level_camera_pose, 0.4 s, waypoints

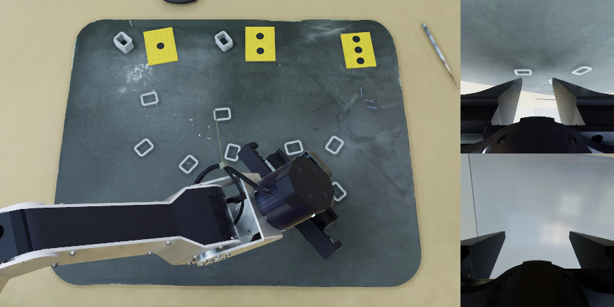R 350 532 244, 18 -2 98, -98 12 18, 88. L 109 674 205, 56 70 44, -61 -1 79, 40. Camera 706, -1 94 35, 100 1 0
R588633311518498598402512518088 L527669301556570544439499579040

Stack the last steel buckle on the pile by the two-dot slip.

L530670298556570544439499579041
